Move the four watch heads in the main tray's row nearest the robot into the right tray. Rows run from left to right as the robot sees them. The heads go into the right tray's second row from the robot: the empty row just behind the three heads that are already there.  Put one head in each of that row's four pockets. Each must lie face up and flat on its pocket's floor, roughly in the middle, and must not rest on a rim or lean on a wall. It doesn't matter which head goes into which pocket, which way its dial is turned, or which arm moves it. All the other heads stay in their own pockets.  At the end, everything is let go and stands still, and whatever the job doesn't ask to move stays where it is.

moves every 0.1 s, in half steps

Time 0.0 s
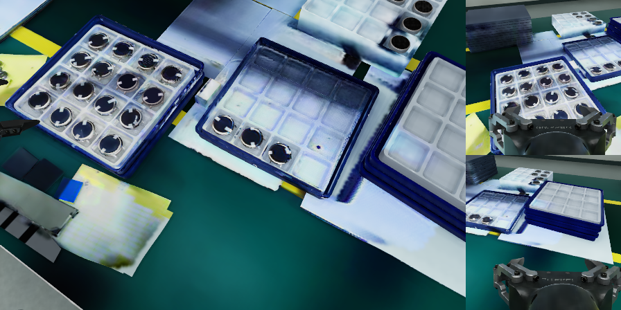C564 R563623243525558577596499470102e478581124 L417622336558559556567503426102e337571214

L495506507496520505460
L490510515492542509460
L478516526493548516460e412442643
L476520526493548516479e428432643
L475520521494548517491
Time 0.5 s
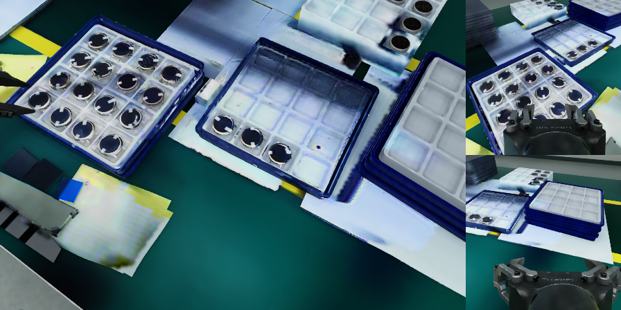C564 R563623243525558577596499470102e478581124 L416624339568568527534503406054e322561241

L473520525494548517500
L477518525497548518500
L475518528498548517500
L477518525498548517500
L478522526501548518500
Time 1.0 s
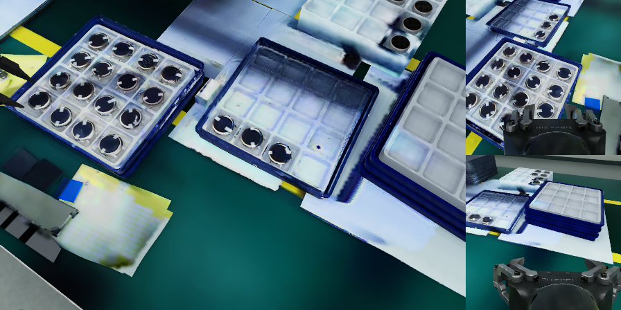C564 R563623243525558577596499470102e478581124 L412628344562578494488503401053e320549273

L480520525503548517500
L479520524503548517500
L481520523505548516500
L481520523507548517500
L482522522509548516500
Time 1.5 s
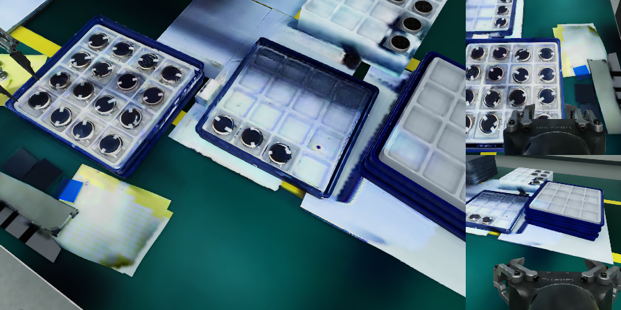C564 R563623243525558577596499470102e478581124 L409633348543587475445503417053e328537298

L483522519508550514500
L483524514508550514500
L483526514511548515500
L488528511513548511500
L492526509512550509500
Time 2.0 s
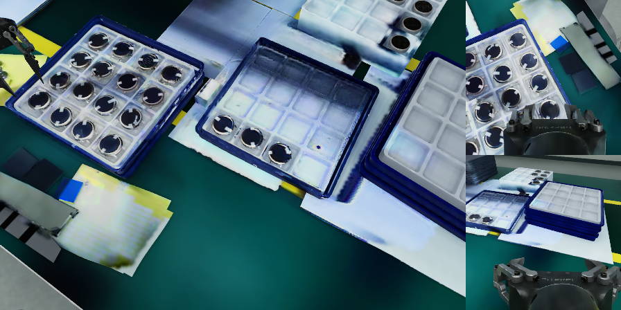C564 R563623243525558577596499470102e478581124 L405639352520593470413502450053e338529313

L493528504512550509500
L497528502514550508500
L499518494506530503500
L503506494500508500500
hold
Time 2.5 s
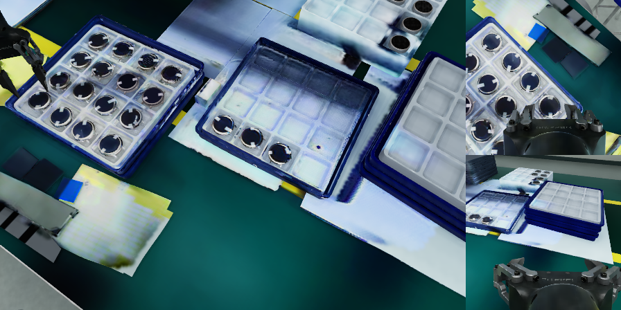C564 R563623243525558577596499470102e478581124 L404643352508596473403501474053e343527318

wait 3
L498516501
L495532503
L492534502
L494526501
L498518501
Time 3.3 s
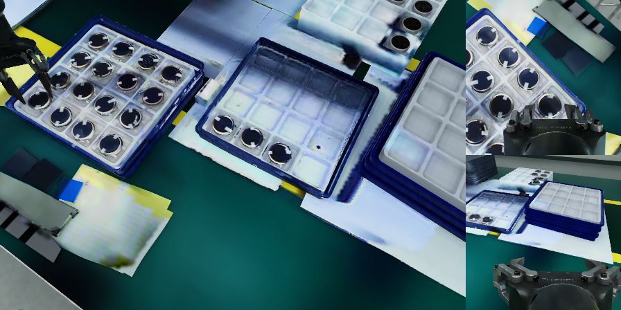C564 R563623243525558577596499470102e478581124 L404649353509596473403501474053e345527320

L497514499
L498508501
hold
hold
hold
hold
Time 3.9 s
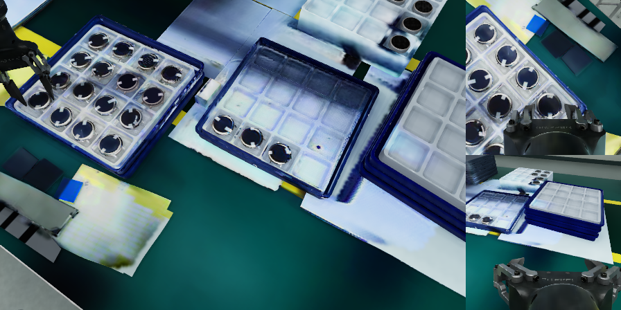C564 R563623243525558577596499470102e478581124 L404651353508596473403501474053e346527320

L498500501500502500482
L500500500500502500482
L500500500500500500487
L500500500500500500490
L500500500500500500490
L499500498500500500490
L500482500
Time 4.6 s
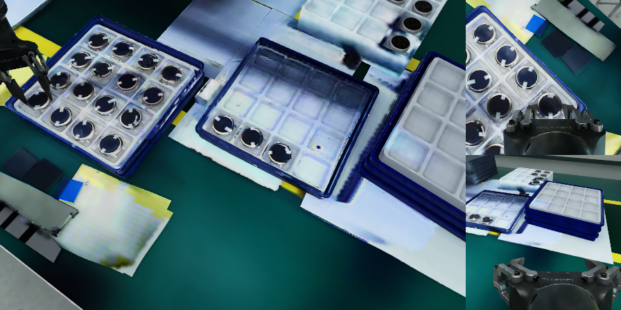C564 R563623243525558577596499470102e478581124 L403650353508596472403501475045e346526321

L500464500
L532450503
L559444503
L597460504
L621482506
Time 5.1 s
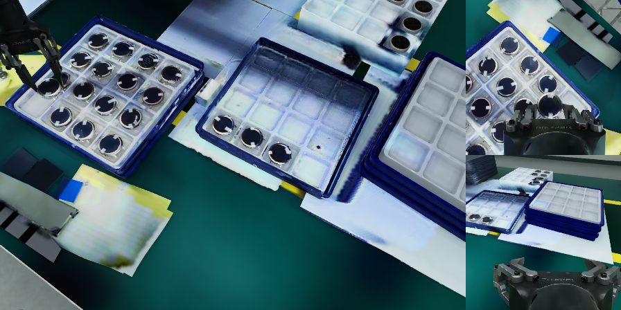C564 R563623243525558577596499470102e478581124 L417641353508596472403501474045e351524324

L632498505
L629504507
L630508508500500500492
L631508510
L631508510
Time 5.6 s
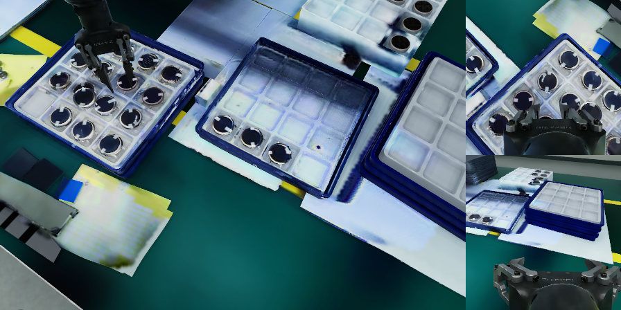C564 R563623243525558577596499470102e478581124 L451642354508596472403501475035e377521337

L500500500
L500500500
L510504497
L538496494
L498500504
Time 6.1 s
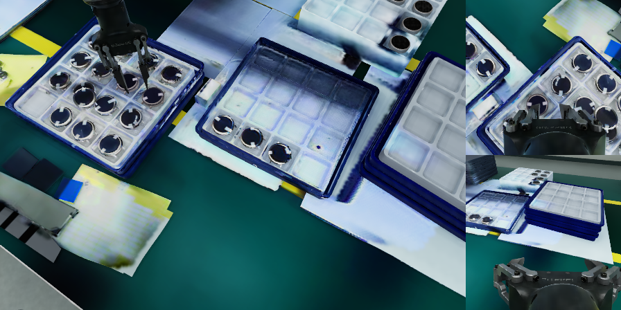C564 R563623243525558577596499470102e478581124 L455642354508596472403501475035e382521339

hold
hold
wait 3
L484496500503502501529
L467494498505506501529
L446490494511508503521
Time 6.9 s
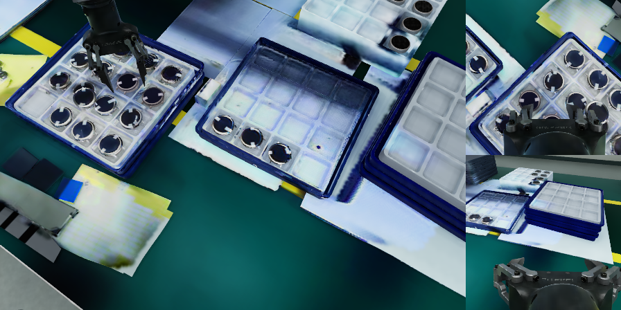C564 R563623243525558577596499470102e478581124 L449642355506597476403501477061e377520337

L432486491514510504506
L419488484515512503500
L414490483515514503500
L431496480513512502500
L450500485510510501500
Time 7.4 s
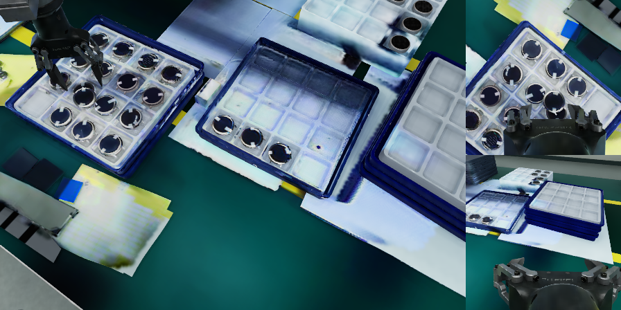C564 R563623243525558577596499470102e478581124 L429640353501599489401500486064e359519329

L478500490504506500500
L496498493
L503496498
hold
hold
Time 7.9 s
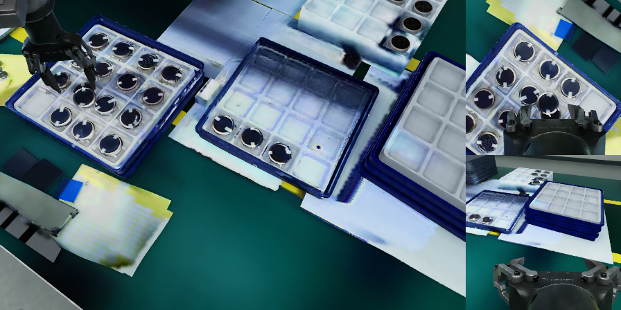C564 R563623243525558577596499470102e478581124 L427640352501599490401500487064e356520327

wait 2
L501516502498500501500
L502530503498500504500
L499532503
L498528504
L497522502
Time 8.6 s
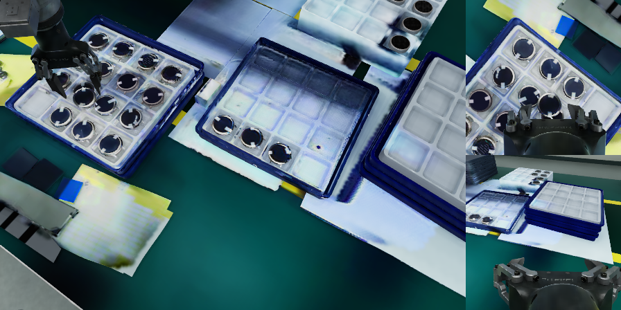C564 R563623243525558577596499470102e478581124 L428646353500599489401499488064e359521330

L497516502
L498510501
L498506501
hold
hold
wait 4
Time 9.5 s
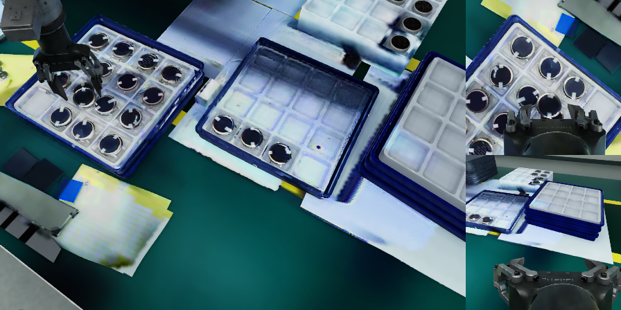C564 R563623243525558577596499470102e478581124 L427647353500599489401498488064e360521330

L500500500500500500470
L500500500500500500470
L500500500500500500479
L500500500500500500490
L500500500500500500490
L500500500500500500490
L501482502
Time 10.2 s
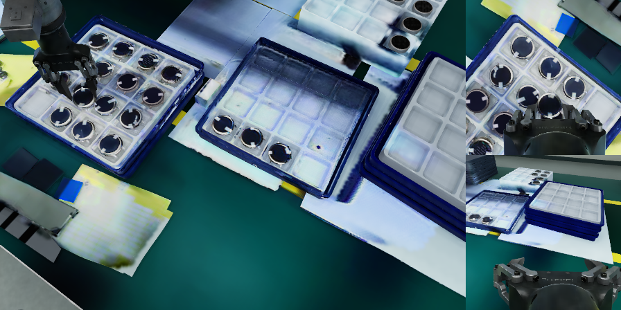C564 R563623243525558577596499470102e478581124 L427647353500599489401498488045e361521330

L501462502
L533448502499498498490
L565446501496498498490
L604468509496496498490
L625492516498494497490
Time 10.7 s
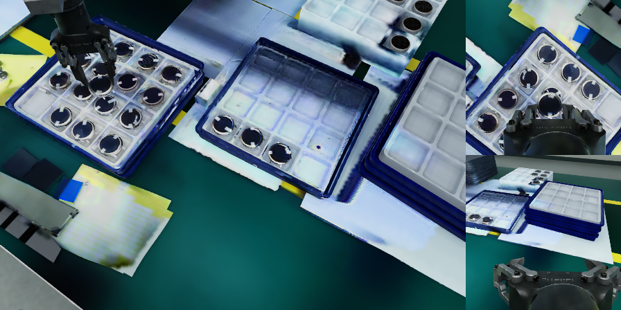C564 R563623243525558577596499470102e478581124 L442638353501599486401499485045e370518334

L634510513496494498490
L635512514496494498490
L636514516496494498490
L635514517496492498490
L636514519496492498490
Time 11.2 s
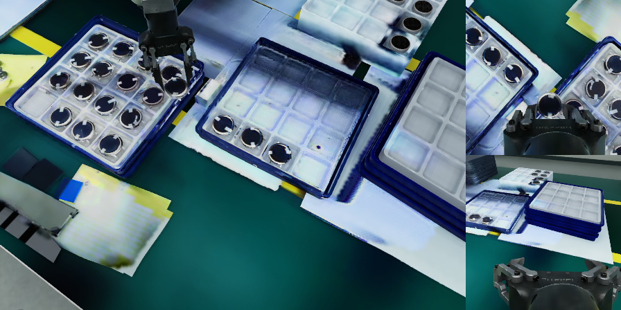C564 R563623243525558577596499470102e478581124 L477642355503598482402500480045e402522341

L637514521496492498490
L624520519496492498490
L609526518498492497490
L572534516499492498490
L546540512499494498490e560530484
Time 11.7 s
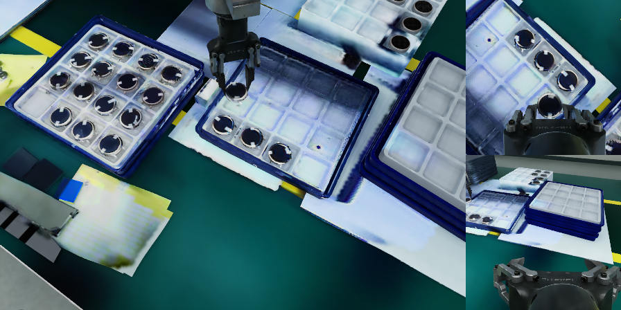C564 R563623243525558577596499470102e478581124 L504649357506598479403501475045e427532339

L517526509e532512491
L504508507
L500498504
hold
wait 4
L499506498
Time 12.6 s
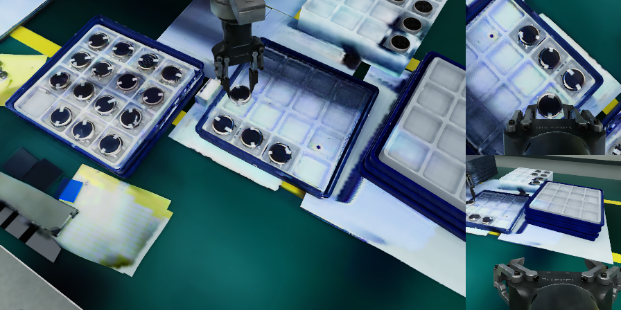C564 R563623243525558577596499470102e478581124 L505651358507598479403501474045e430533338

L498516497
L495524496
L495528496
L499520498
L499514498e516498495
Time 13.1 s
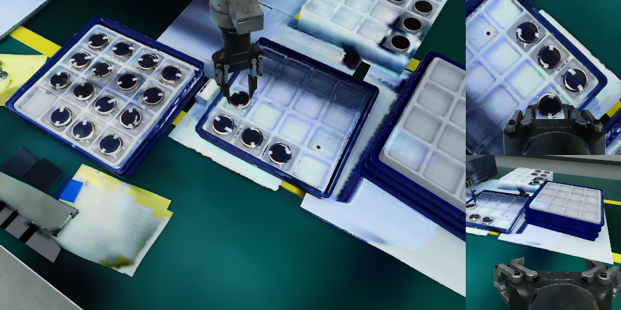C564 R563623243525558577596499470102e478581124 L505656357507598479403501474045e431535337

L498510501e516494495
L499504503
hold
hold
hold
hold
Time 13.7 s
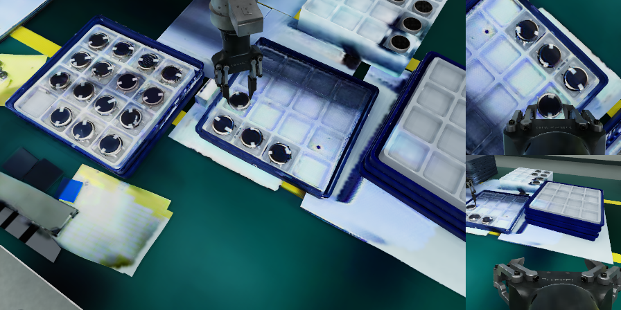C564 R563623243525558577596499470102e478581124 L505656357507598479403501474045e433535337

L499500498500502500514
L499500498500502500508
L500500500500500500505
hold
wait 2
L500482500
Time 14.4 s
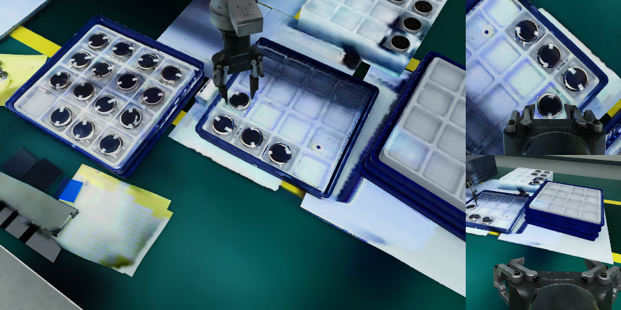C564 R563623243525558577596499470102e478581124 L505656357506598479403501475053e432534337

L500466500
L480442498492500498500
L458432492486500496500
L418446490484500496500
L389466476480500493500
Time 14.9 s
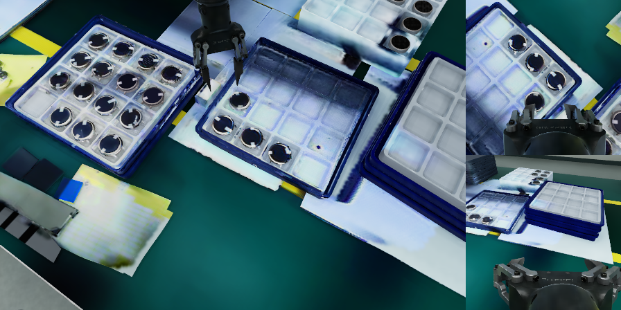C564 R563623243525558577596499470102e478581124 L493643356509595471403502475053e419526340

L367486470479500496500
L366492469482500497500e389476504
L369494469487502498500e390476497
L367496473493500500500
L367496470
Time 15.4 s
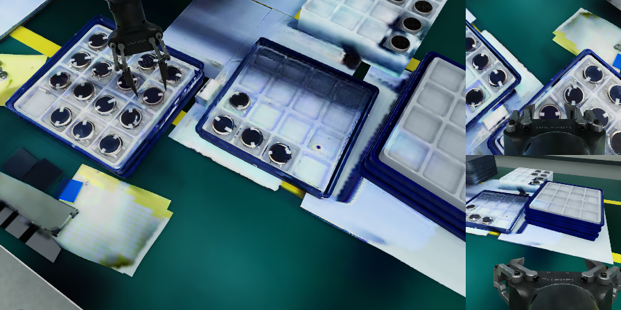C564 R563623243525558577596499470102e478581124 L459641351511591461403501474053e388521339

L368494468500502500500
L371494468505502501500
L373494467508502502500
L385498469510500501500
L398502471511500503500
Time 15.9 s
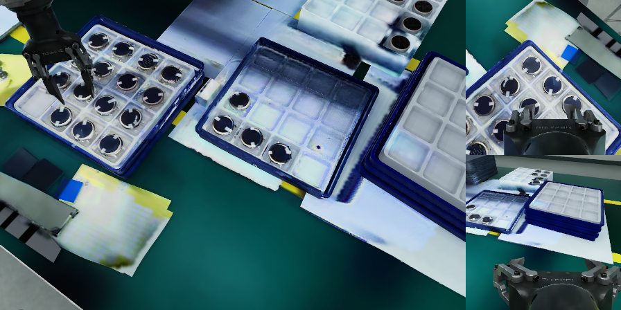C564 R563623243525558577596499470102e478581124 L426641346509594468403501474053e358520329

L428512475508502502500
L450522481507502500500
L476514491
L493504492
hold
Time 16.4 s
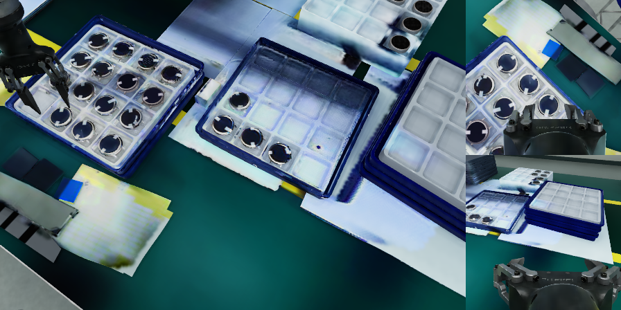C564 R563623243525558577596499470102e478581124 L417643343508596472403501475053e348522322

hold
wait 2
L501514502
L501528502
L496532500
L495528499
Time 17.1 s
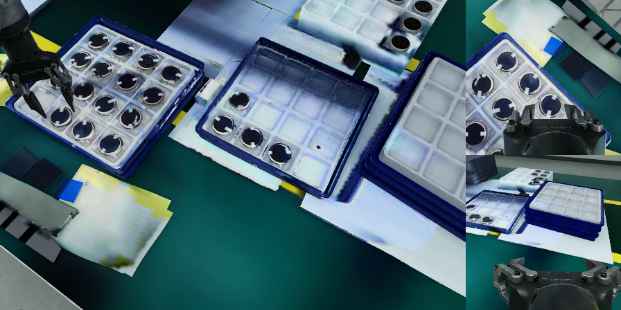C564 R563623243525558577596499470102e478581124 L418648343509596473403502475053e350523323

L496522500
L496516500
L496510500
L496504500
L497502499
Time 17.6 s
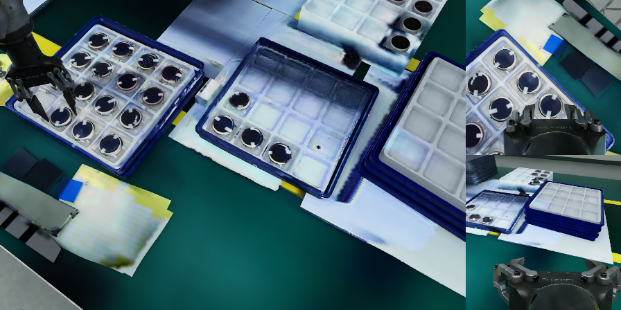C564 R563623243525558577596499470102e478581124 L417650343508596473403501475053e351523324

hold
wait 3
L498502501500500500482
L498502501500500500482
L500500500500500500487
L500500500500500500490
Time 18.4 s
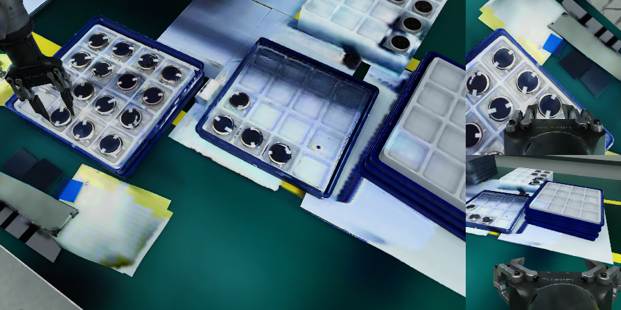C564 R563623243525558577596499470102e478581124 L417650344508596473403501475045e351523325

L500500500500500500491
L500500500500500500491
L500482500
L502464499
L533450502
L559444503
L598460506
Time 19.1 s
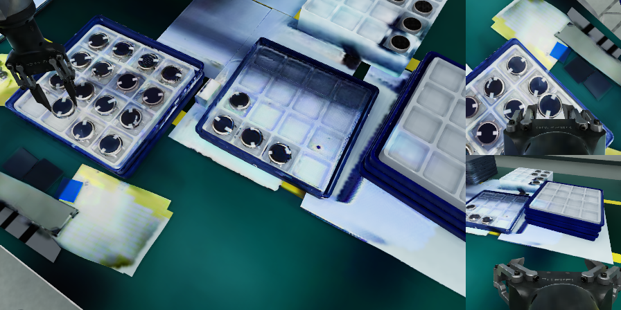C564 R563623243525558577596499470102e478581124 L424641344508596472403500474045e355520326

L622482508
L632498509
L631506510
L633508511
L634506513
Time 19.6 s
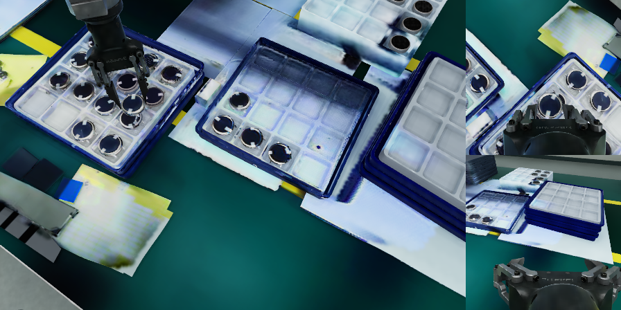C564 R563623243525558577596499470102e478581124 L458641345508596472403501476045e384517338

L634506515
L634506515
L634506515
L635506517
L635506517
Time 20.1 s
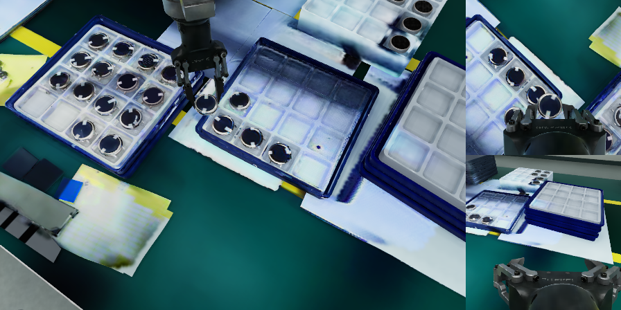C564 R563623243525558577596499470102e478581124 L492643346507596472403500476045e415523340

L635506517
L623512517
L610518519
L573530518
L547536514
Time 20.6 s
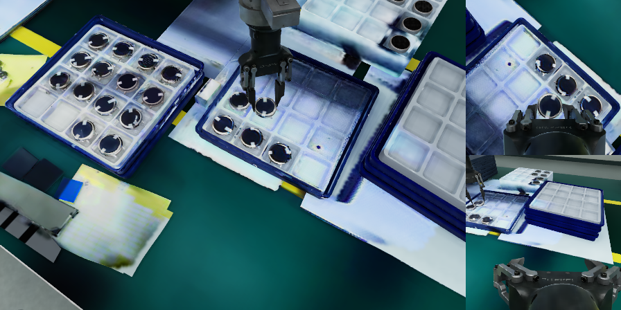C564 R563623243525558577596499470102e478581124 L518649348508596472403501476045e440534334

L517522513
L507506505
L502496503
hold
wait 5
L501510502
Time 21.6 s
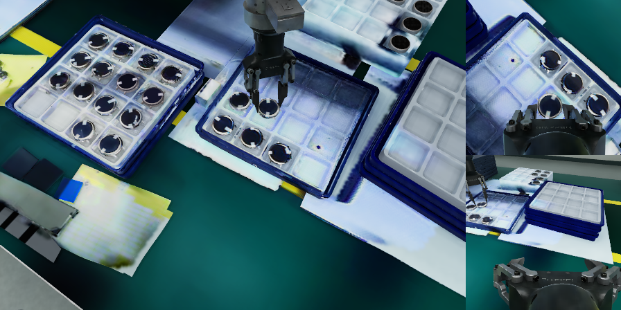C564 R563623243525558577596499470102e478581124 L519651349508596473403501475045e442537333

L501522502
L500528500
L499526498
L498520501
L498516501
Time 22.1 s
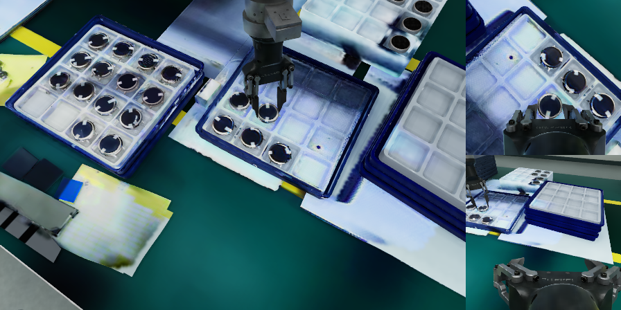C564 R563623243525558577596499470102e478581124 L519656349508596472403501475045e443540332

L498510501
L500506500
L500504500
L500504500e509496495
L500504500e509496495
